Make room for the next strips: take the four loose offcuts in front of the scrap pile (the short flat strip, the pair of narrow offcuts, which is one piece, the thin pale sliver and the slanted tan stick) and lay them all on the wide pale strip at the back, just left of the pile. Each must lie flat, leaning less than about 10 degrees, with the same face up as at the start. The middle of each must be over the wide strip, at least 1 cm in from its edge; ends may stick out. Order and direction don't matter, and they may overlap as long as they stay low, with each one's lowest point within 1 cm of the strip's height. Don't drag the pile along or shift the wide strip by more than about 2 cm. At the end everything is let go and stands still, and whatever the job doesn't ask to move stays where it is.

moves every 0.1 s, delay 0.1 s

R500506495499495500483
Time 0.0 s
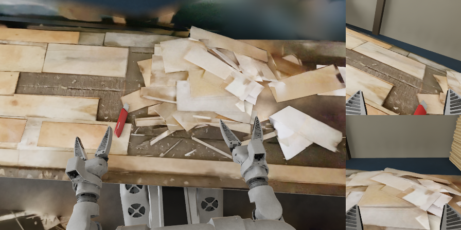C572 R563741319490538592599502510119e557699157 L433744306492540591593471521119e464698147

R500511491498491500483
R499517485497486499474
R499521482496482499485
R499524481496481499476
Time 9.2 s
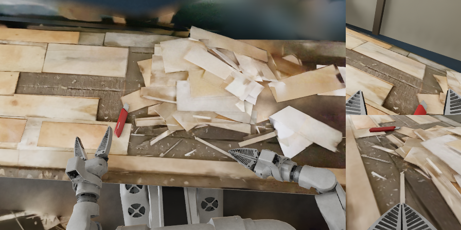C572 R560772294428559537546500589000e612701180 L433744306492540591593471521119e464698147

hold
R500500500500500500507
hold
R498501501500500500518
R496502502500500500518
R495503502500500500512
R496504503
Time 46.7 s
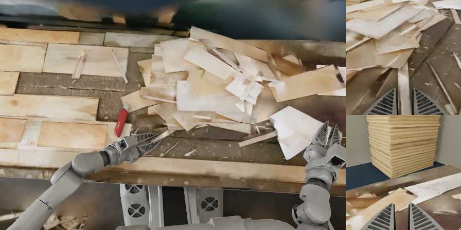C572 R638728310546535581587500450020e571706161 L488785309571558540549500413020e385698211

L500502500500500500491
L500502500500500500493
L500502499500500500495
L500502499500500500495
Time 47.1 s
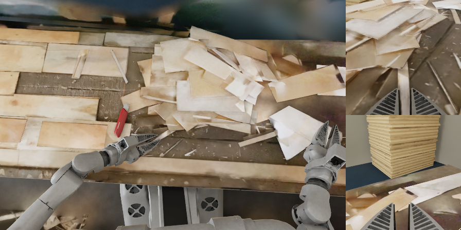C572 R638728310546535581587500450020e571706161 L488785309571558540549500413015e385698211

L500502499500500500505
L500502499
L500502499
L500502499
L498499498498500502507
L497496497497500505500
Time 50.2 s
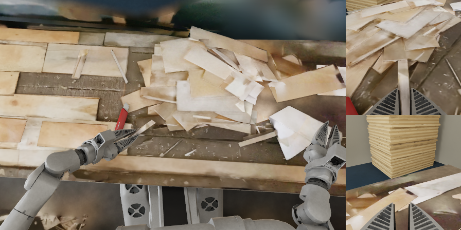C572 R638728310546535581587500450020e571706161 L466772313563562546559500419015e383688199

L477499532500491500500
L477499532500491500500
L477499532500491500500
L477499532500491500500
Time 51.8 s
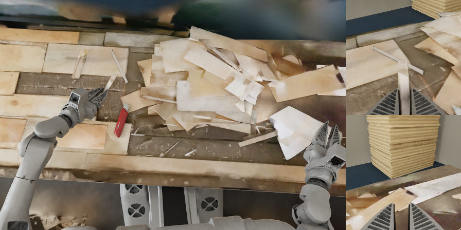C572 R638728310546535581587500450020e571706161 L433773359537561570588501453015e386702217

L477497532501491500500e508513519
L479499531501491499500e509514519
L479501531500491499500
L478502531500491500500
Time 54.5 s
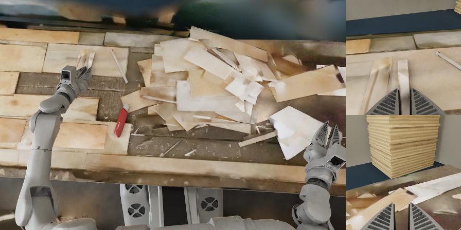C572 R638728310546535581587500450020e571706161 L409784390515560578598500481015e395712240

L500499501500499500515
L499501500500499500510
L498501499
hold
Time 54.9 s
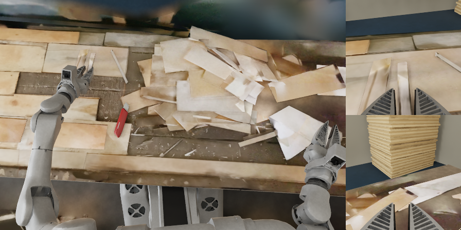C572 R638728310546535581587500450020e571706161 L410783390514560579598501482028e395712240

hold
hold
L502495499
L504489498500501500500
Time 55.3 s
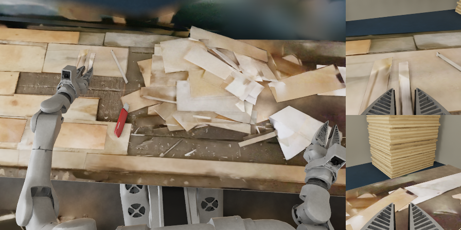C572 R638728310546535581587500450020e571706161 L410783390514560579598501482029e395712240

L509479495500502500505
L512472493500503500505
L517472490500504501506
L520475488499504501500
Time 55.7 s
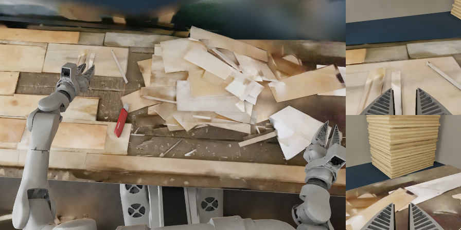C572 R638728310546535581587500450020e571706161 L414774388517560579598500479033e393711238

L525481486499505501500
L528485485500505501500
L531491483500506500505
L532496482500506500505
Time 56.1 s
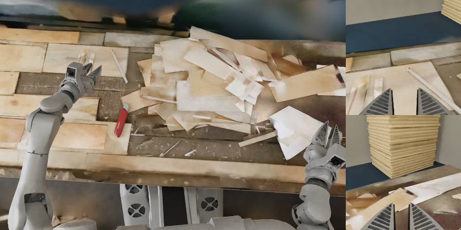C572 R638728310546535581587500450020e571706161 L425766383522560577596501473036e392710235

L532498482500506500500
L532500482500507500500
L532500483499507500500
L534501482499507500500e503506494
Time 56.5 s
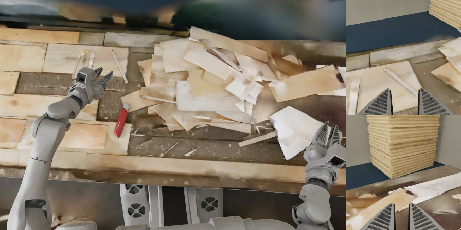C572 R638728310546535581587500450020e571706161 L437765377528560575594501465039e392711231

L536502481500507500500e504507494
L535502482500506500500
L534502483500506500500
L534502482500507500500
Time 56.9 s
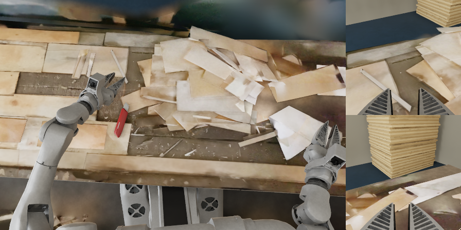C572 R638728310546535581587500450020e571706161 L449764371534560573591500457039e393712229

L534502482500507500500
L534501482500507500500
L534501483500506501500
L534502483500506501500
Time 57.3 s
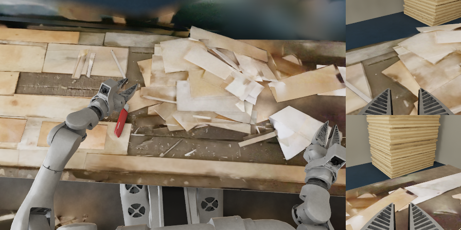C572 R638728310546535581587500450020e571706161 L464765363541559569586500449039e393713228

L534501483500506500500
L532501483500507500500
L532501483500507500500
L533501483500507500500e506507503
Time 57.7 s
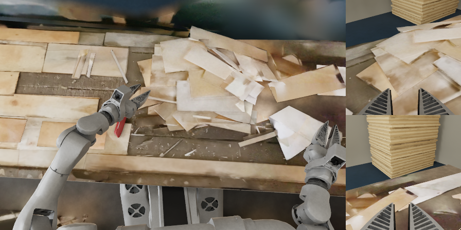C572 R638728310546535581587500450020e571706161 L477765356547559565581500441039e395715229

L534500484500506500500e507508504
L536500483500506500500
L533498484501506500500
L532497485501507500500
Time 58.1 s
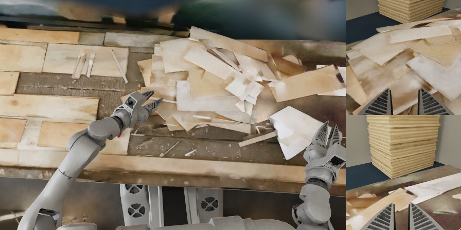C572 R638728310546535581587500450020e571706161 L489766349552560561576500435039e396717230

L532498486501507500500
L533498486501506500500
L534498485500506500500
L533497485500506501500
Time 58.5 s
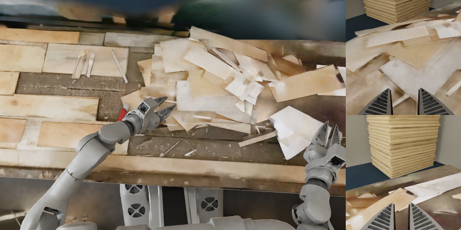C572 R638728310546535581587500450020e571706161 L502766343558559556570500429039e398718232

L532497487501506501500
L532497487501506500500
L532497487501506500500
L532497487501506500500
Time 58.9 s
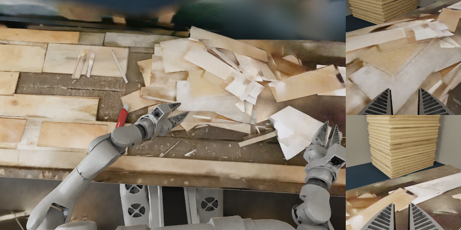C572 R638728310546535581587500450020e571706161 L516766335563560550563499422039e402721237

L532497487501506500500
L532497487501506500500
L532497487501506500500
L532497487501506500500
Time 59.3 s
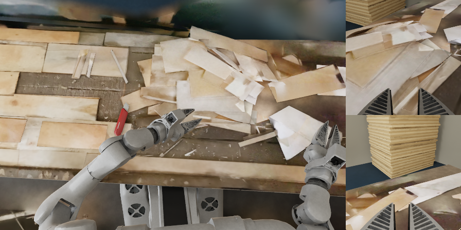C572 R638728310546535581587500450020e571706161 L528766329566560545557499418039e406723241

L532498487501506500500
L532498487501506500500
L532498487501506500500
L532499488501506500500
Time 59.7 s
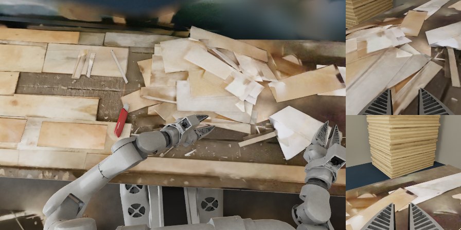C572 R638728310546535581587500450020e571706161 L541766322570559539549499413039e412725246

L532500488501506500500e514499519
L532500488501506500500e515499520
L533500488501506500500
L534501488501506499500
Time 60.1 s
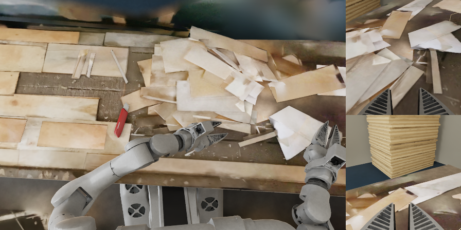C572 R638728310546535581587500450020e571706161 L554767315573560533541499409039e417726253

L532506489501506499500
L531510488501506499500
L527513490501505500500
L521514493501504500500
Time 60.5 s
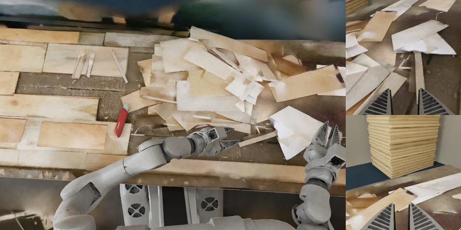C572 R638728310546535581587500450020e571706161 L566771309576559527534499406039e424726258

L516512495501503499500
L510506497
L507506498
L507508497
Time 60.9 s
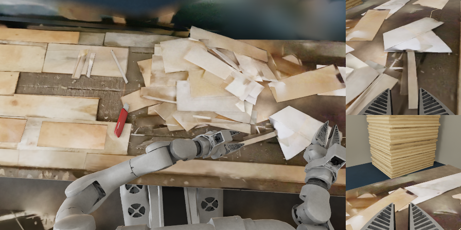C572 R638728310546535581587500450020e571706161 L572776307577559524530500405039e428727259

L506509496500502500500
L506508497
L505506499
L504504499
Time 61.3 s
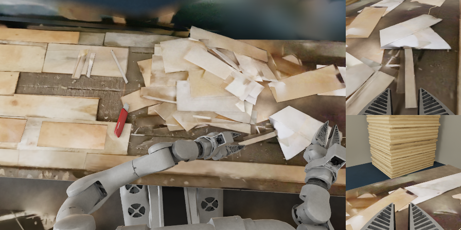C572 R638728310546535581587500450020e571706161 L574780306577559523529500404039e429727259

L504503498
L504504497
L504504497
L503503498500501500500
